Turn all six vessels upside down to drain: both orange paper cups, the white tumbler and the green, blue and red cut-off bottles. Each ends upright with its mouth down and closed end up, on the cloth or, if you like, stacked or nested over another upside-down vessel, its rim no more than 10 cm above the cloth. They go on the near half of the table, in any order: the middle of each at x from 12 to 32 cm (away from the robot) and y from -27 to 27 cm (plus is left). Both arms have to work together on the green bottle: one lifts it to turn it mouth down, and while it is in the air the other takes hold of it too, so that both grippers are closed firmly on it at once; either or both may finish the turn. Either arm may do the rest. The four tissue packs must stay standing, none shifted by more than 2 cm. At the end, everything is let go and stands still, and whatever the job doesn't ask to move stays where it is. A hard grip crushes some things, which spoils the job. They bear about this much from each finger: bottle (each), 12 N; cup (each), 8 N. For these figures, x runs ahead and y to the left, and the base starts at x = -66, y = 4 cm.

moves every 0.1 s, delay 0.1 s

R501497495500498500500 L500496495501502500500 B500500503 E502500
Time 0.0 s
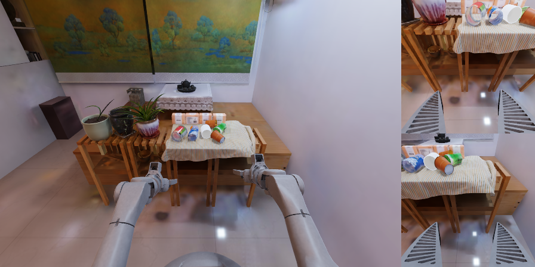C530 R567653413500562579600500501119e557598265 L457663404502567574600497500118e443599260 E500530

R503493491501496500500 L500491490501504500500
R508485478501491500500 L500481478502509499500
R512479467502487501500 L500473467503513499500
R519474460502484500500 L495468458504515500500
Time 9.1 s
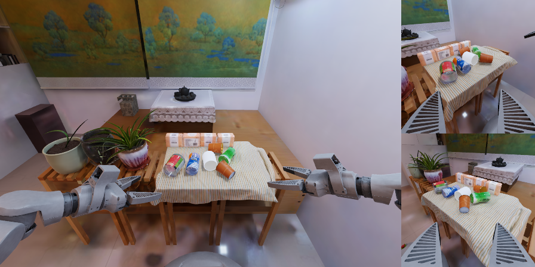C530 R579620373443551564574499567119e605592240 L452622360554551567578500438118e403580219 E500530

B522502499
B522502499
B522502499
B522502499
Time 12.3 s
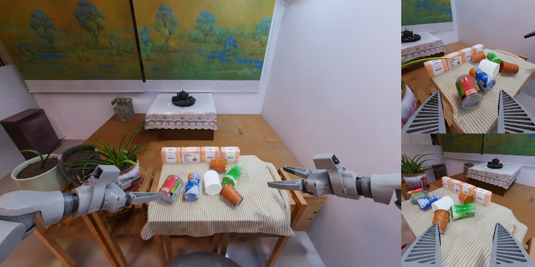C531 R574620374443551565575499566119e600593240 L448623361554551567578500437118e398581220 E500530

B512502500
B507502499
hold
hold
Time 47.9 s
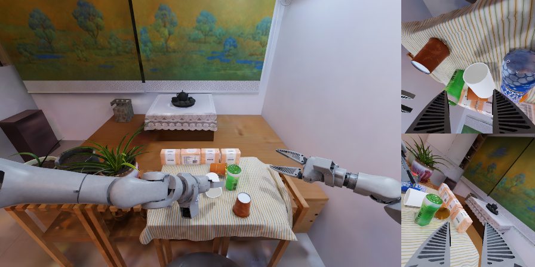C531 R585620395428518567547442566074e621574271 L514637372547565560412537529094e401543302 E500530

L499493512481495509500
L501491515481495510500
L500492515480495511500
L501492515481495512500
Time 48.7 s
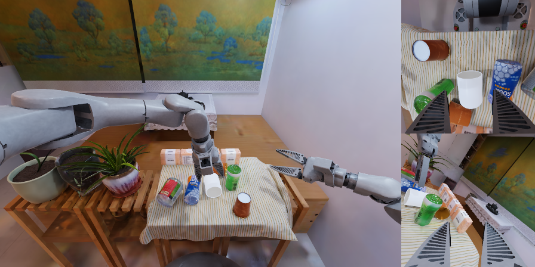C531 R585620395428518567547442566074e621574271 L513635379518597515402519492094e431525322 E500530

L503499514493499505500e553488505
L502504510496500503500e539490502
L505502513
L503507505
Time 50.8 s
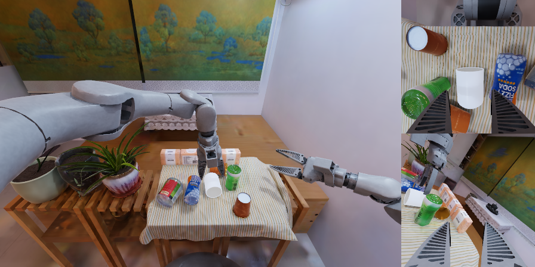C531 R585620395428518567547442566074e621574271 L514641385512599507401513490088e454523324 E500530

L503530499
L503525498e521515497
L502517498e516510497
L504509499
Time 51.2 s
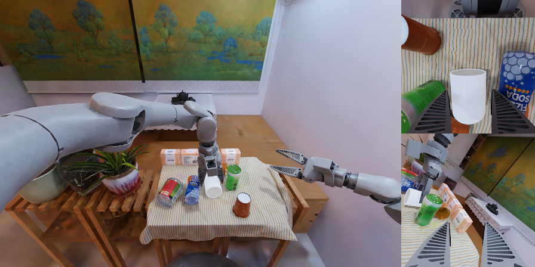C531 R585620395428518567547442566074e621574271 L515652386511599507401512490088e460529324 E500530

L502505499
L500503499
hold
hold
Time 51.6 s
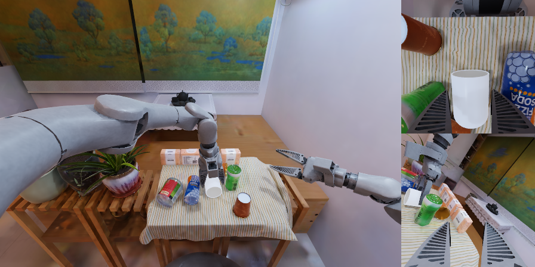C531 R585620395428518567547442566074e621574271 L516653385512599507401513490088e462530323 E500530

L499501500500500501483e505502499
L499501500500500501483e505501499
L501500500500500500494
hold
hold
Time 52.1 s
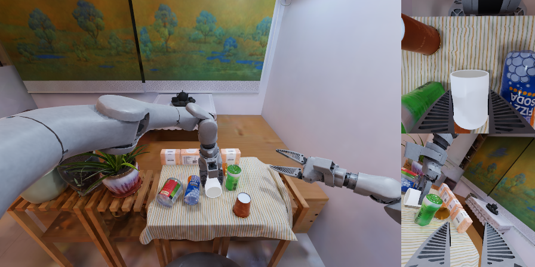C531 R585620395428518567547442566074e621574271 L516654385511599507401512490075e462530323 E500530

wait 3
L500500500500500500507
hold
L500494500
L499488499
L498485500503502496500
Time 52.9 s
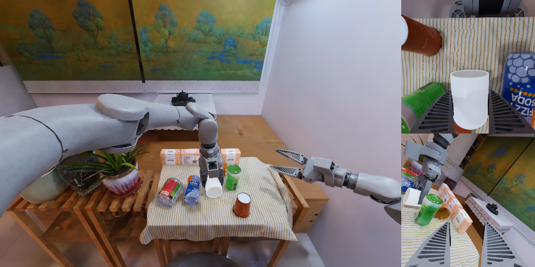C531 R585620395428518567547442566074e621574271 L516653385512599506401512490075e460529323 E500530

L498484502506502493500
L495484502510503489500
L495484501513504486500
L494483497516505483500
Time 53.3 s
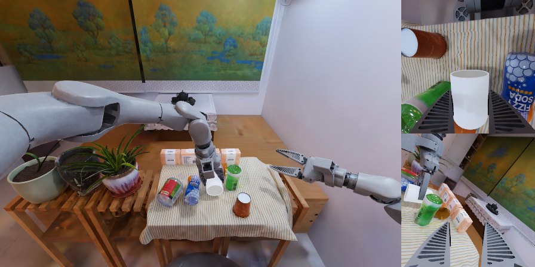C531 R585620395428518567547442566074e621574271 L517647383524596515403525498075e441523323 E500530

L495483495518506481500
L495484490520506480500
L494487487522506480500
L495490482523506483500
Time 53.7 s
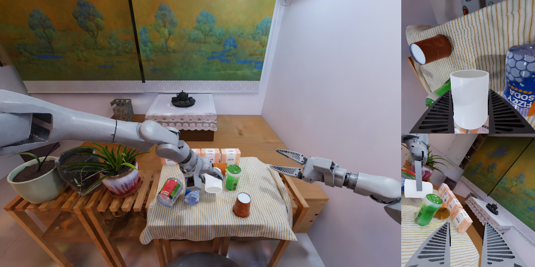C531 R585620395428518567547442566074e621574271 L516641380551578536414546520075e413526314 E500530

L495492481523505485500
L496494479523503487500e471542467
L495497478524502489500e481546471
L495504474524500492500
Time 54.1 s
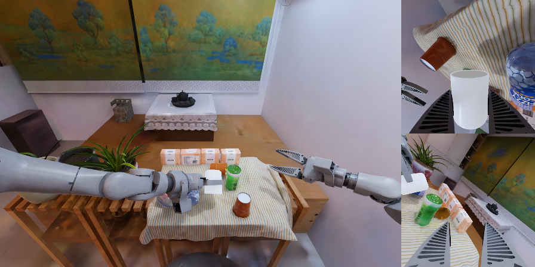C531 R585620395428518567547442566074e621574271 L515637373567550555426549546075e399540301 E500530

L495506474524498495500
L496507476524495498500
L497509477524493500500
L499511478522492501500
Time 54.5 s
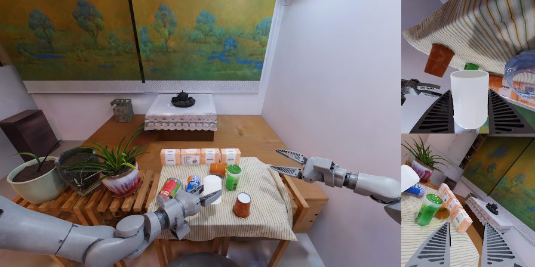C531 R585620395428518567547442566074e621574271 L514638364567523571426530560074e402560294 E500530

L499511480521491501500
L500513480521490502500
L500517480520488504500
L501523484512492502500
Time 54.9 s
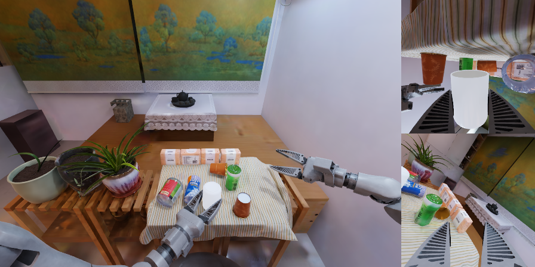C531 R585620395428518567547442566074e621574271 L513641358555500583417505555074e414581289 E500530

L502527489503497500500
L501515495
L501506498
hold
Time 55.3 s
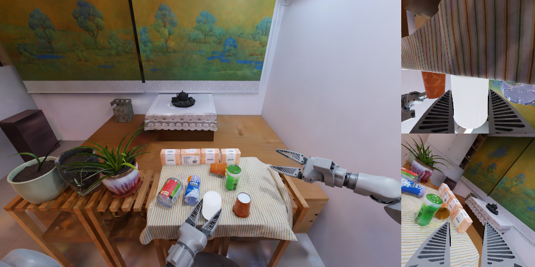C531 R585620395428518567547442566074e621574271 L513650355551496586414500551074e424591283 E500530

L501498500
L500497500
L500497500
L500498500
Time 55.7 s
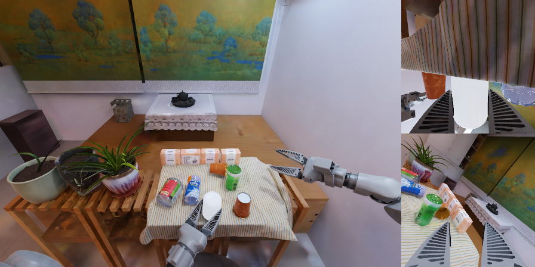C531 R585620395428518567547442566074e621574271 L513650355551495586414500551074e425592283 E500530

hold
hold
hold
hold
L500499500500500500532
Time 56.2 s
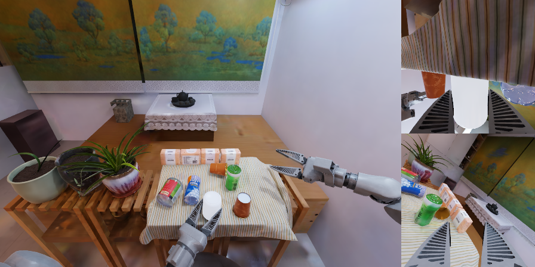C531 R585620395428518567547442566074e621574271 L513650355551495586414500551074e425592283 E500530

L500499500500500500532
L500500500501500500518
hold
hold
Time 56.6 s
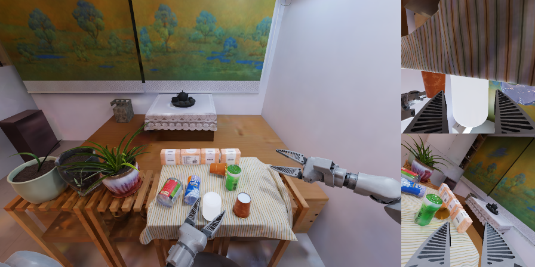C531 R585620395428518567547442566074e621574271 L513650355551494586414500551104e425592283 E500530

hold
hold
L497497494
L493495488
L483491483
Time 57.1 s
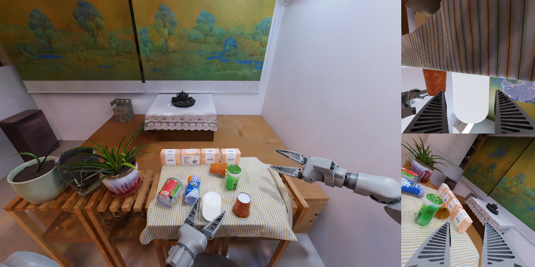C531 R585620395428518567547442566074e621574271 L513648353551493586414501551104e423591282 E500530

L476487480498500501500
L473486489493501504500
L473484500489502507500e443455499
L473482510486502510500e442443499
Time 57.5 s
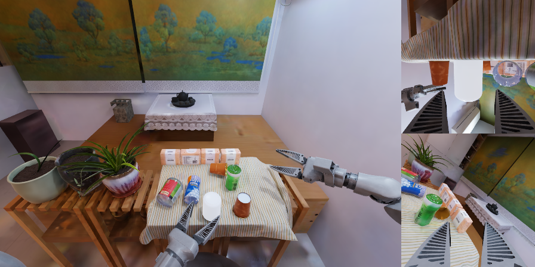C531 R585620395428518567547442566074e621574271 L505643346553501585415503553104e410582281 E500530

L474486510484501511500
L477485514483499512500
L479485516481497514500
L483485514481497514500
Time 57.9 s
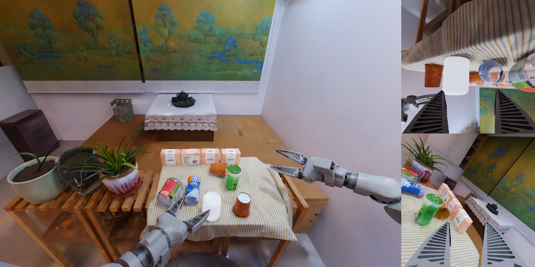C531 R585620395428518567547442566074e621574271 L496639349550532580415505552104e391559280 E500530

L486485512482497513500
L488487511483497513500
L490488511485497512500
L492490510486498511500
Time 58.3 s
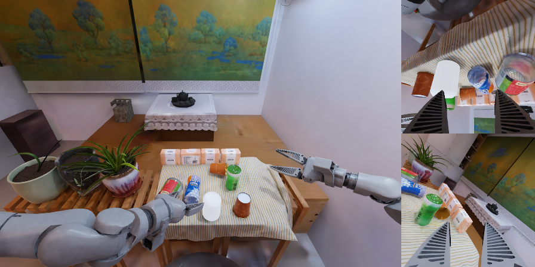C531 R585620395428518567547442566074e621574271 L490637352538562569411504545104e385540281 E500530

L494491509487498511500
L494491510487498511500
L493492511487498511500
L492492513486497512500
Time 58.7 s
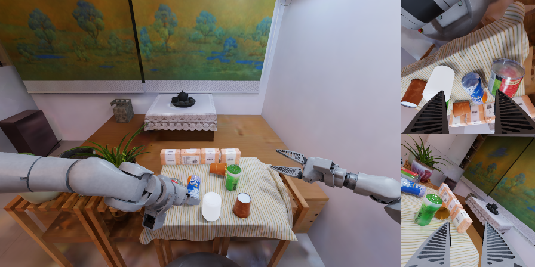C531 R585620395428518567547442566074e621574271 L486635354524581553408501540104e391529292 E500530

L492493512484497513500
L492492513483497514500
L491492514481497514500
L491492515482497513500e558464534
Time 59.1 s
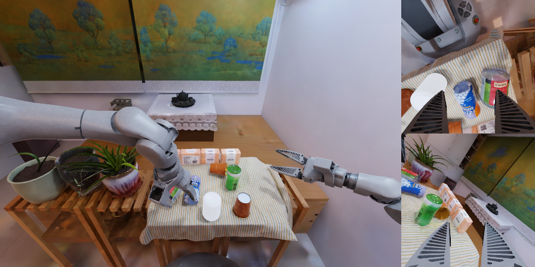C531 R585620395428518567547442566074e621575271 L482634356506596529406495535104e405518307 E500530

L490492515483498513500e564467529
L491490518485499511500
L489493516486500509500
L480502516492500506500
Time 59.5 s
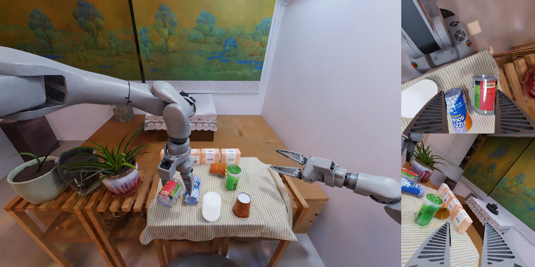C531 R585620395428518567547442566074e621575271 L477632360489599503406489533104e426509318 E500530

L473508519497501502500e517497503
L478515511e509498501
L489511510
L495512503
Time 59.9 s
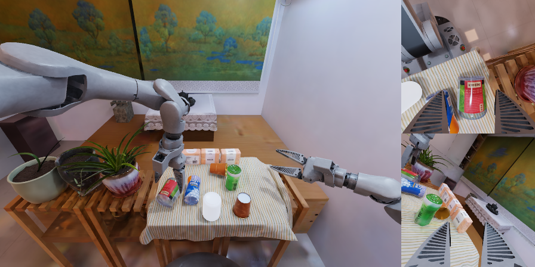C531 R585620395428518567547442566074e621575271 L468636366486599498407488534104e434509321 E500530

L498511499
L500505499
L501502499
hold
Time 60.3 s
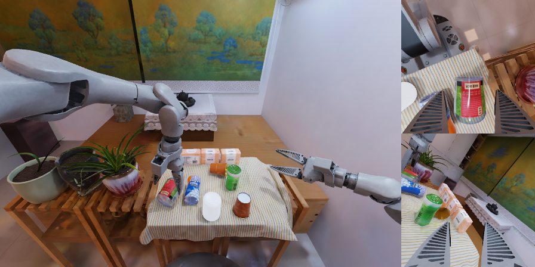C531 R585620395428518567547442566074e621575271 L466639367486599498407487534104e435511321 E500530

hold
L500509501500500500495
L500517501500499500495
L499527501
L499533503
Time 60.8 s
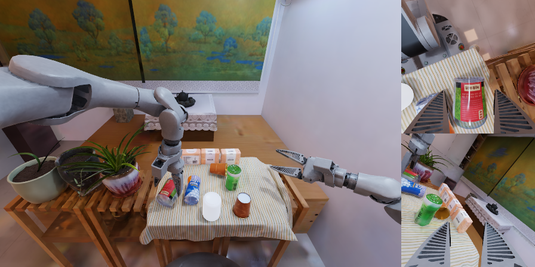C531 R585620395428518567547442566074e621575271 L466643367485599498407487534100e435514322 E500530

L500527500
L501518499
L501508501
L501503500
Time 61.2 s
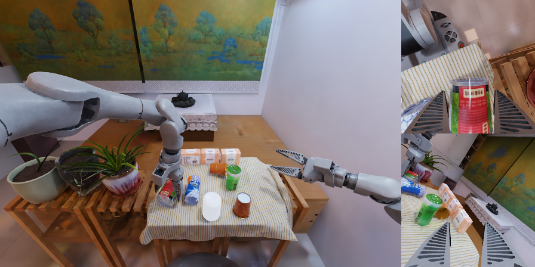C531 R585620395428518567547442566074e621575271 L465652367486599498407487534100e437520323 E500530

hold
hold
L501500501500500500483
L501500501500500500483
L501500500500500500494
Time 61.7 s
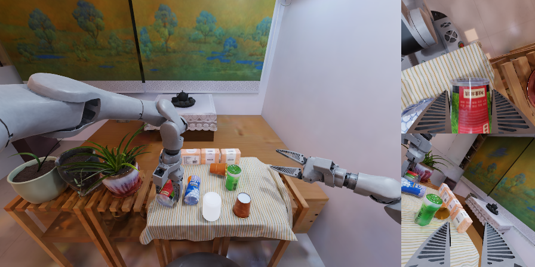C531 R585620395428518567547442566074e621575271 L465653368486599498407487534087e437520323 E500530

hold
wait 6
L500495500501500499500
L500491500502500499500
L499489502508500499500
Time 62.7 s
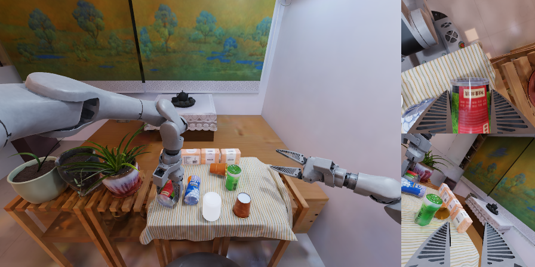C531 R585620395428518567547442566074e621575271 L466652367486599498407488534084e435520322 E500530

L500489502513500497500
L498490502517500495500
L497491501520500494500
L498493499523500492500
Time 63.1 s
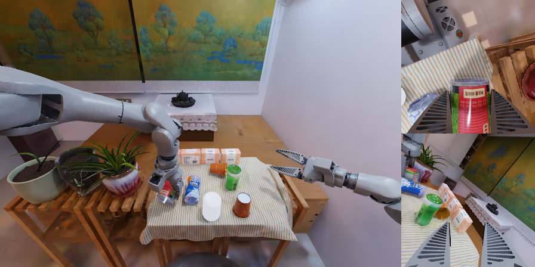C531 R585620395428518567547442566074e621575271 L466649368490598518407485533084e419517316 E500530

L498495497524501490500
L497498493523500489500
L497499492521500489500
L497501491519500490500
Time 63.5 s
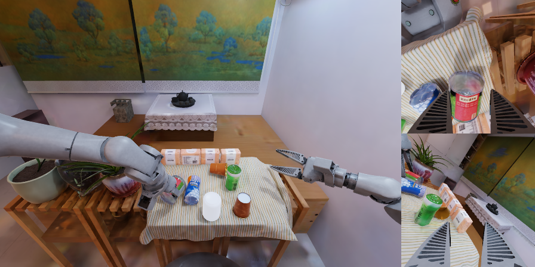C531 R585620395428518567547442566074e621575271 L465646369502585553406484530083e398524302 E500530

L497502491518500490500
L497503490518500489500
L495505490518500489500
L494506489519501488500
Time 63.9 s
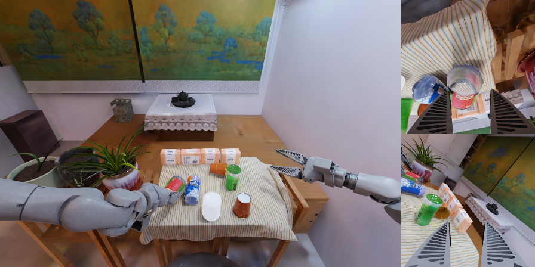C531 R585620395428518567547442566074e621575271 L465644369514563576405488528083e389537289 E500530

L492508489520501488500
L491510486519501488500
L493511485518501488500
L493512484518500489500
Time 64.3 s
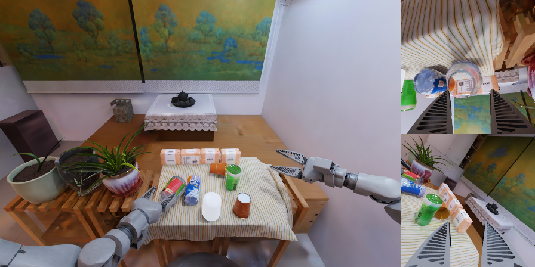C531 R585620395428518567547442566074e621575271 L463644366525533591404495528083e390553283 E500530

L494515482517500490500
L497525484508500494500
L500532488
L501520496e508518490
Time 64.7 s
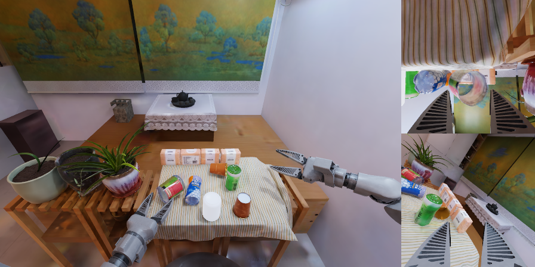C531 R585620395428518567547442566074e621575271 L461649362527512596404499527083e400572283 E500530

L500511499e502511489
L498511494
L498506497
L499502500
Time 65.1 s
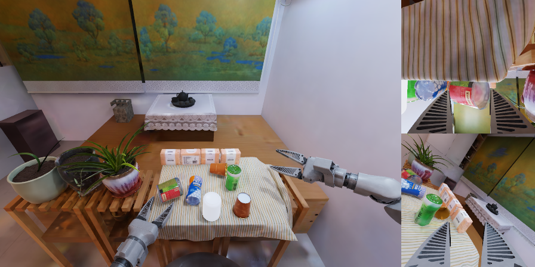C531 R585620395428518567547442566074e621575271 L461653361527512596404500527083e402576280 E500530

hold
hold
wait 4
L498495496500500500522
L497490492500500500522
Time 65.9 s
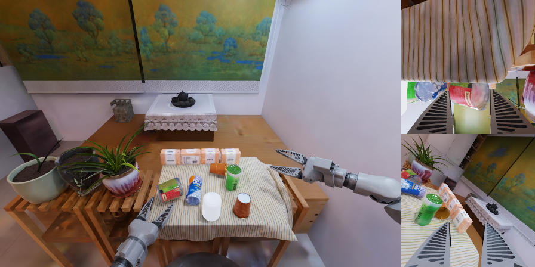C531 R585620395428518567547442566074e621575271 L461653361527512596404500527088e401576280 E500530

L497480494501500499513
L497473497
L500469507497500504500e473465493
L502468516493500508500e469453493
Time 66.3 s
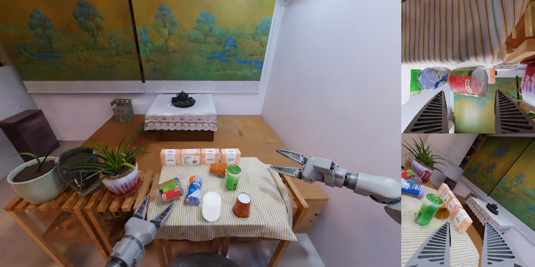C531 R585620395428518567547442566074e621575271 L461646359527513595404500527104e396569278 E500530

L500476515489500512500
L500483512487501514500
L500484510487502515500
L500485509487502516500
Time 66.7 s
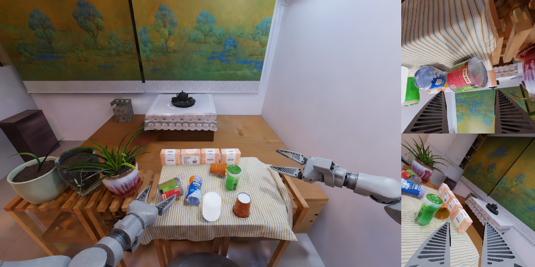C531 R585620395428518567547442566074e621575271 L462640363524535590405489530104e385550275 E500530

L501487508486503516500
L503486509486505516500
L503485509486506516500
L504485509485507516500
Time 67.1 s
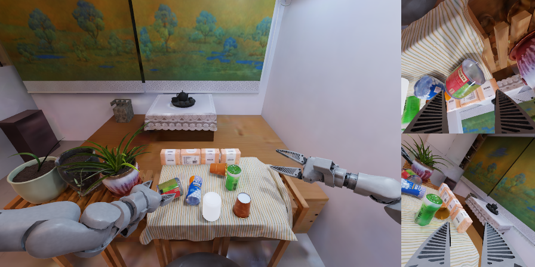C531 R585620395428518567547442566074e621575271 L461638365517561578410477538104e383535275 E500530

L505485509484508517500
L504485511485509517500
L504484514483511518500
L503485514480512519500
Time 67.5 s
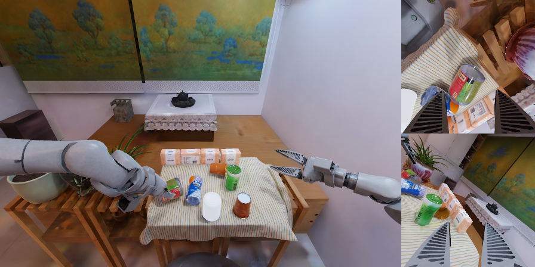C531 R585620395428518567547442566074e621575271 L462636365508583555421471555104e390523290 E500530

L504484516480514518500
L505485514480514516500
L504488511482511513500
L504490508484510511500e562475527
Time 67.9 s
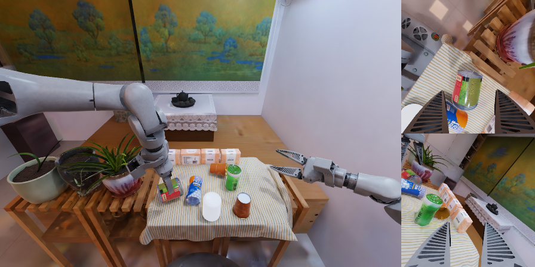C531 R585620395428518567547442566074e621575271 L463631369495597526439477576104e410510310 E500530

L502494506487508509500e554478518
L504490508491506507500
L503492506492505506500
L502493506492505506500e549482504
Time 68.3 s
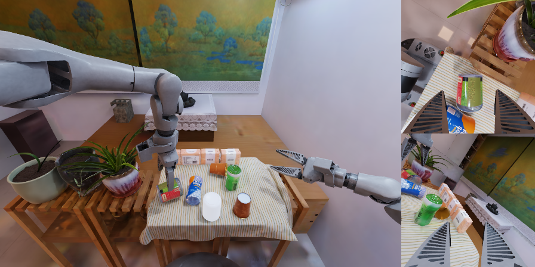C531 R585620395428518567547442566074e621575271 L464630370487599507449487585104e431503318 E500530

L505491507492504505500e556482501
L511487514494505504500
L512494516498504503500
L513502514
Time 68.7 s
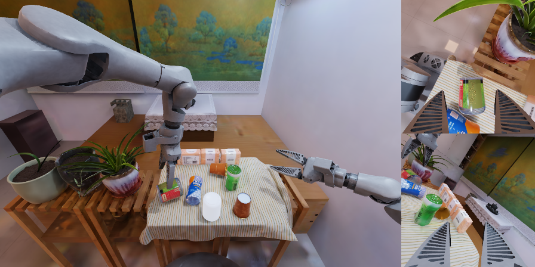C531 R585620395428518567547442566074e621575271 L464627371480598496454495589104e450499320 E500530

L505518508e521509501
L501532504e517514502
L503524507
L501517503
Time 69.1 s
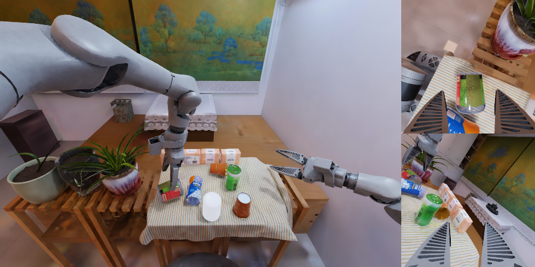C531 R585620395428518567547442566074e620575271 L466635374479598496455494589104e458502321 E500530

L499508502
L500503502
L500501503e505499499
L500501503
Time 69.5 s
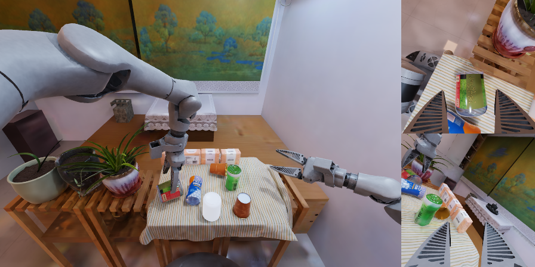C531 R585620395428518567547442566074e620575271 L466638373479598495455494589104e458504321 E500530

L501498506
L501499505
L500500503
L500500502
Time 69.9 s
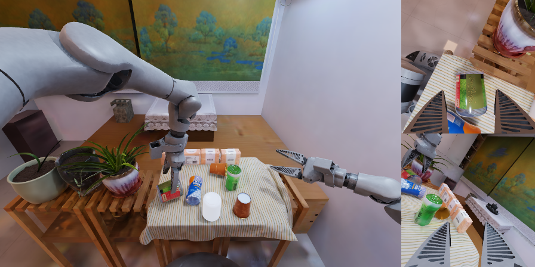C531 R585620395428518567547442566074e620575271 L466638374479598496455494589104e459504321 E500530

hold
hold
hold
hold
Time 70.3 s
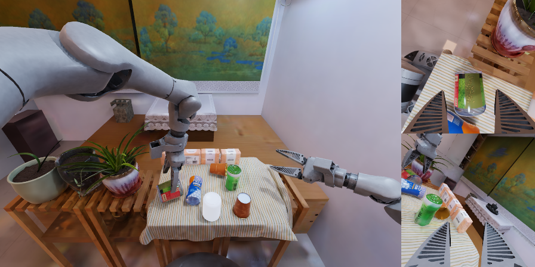C531 R585620395428518567547442566074e620575271 L466638375479598497455493589104e459505321 E500530

L500509499499499499494
L499518499499498499494
L498528498
L497534499499498500500e512525503
L498528498e512520501
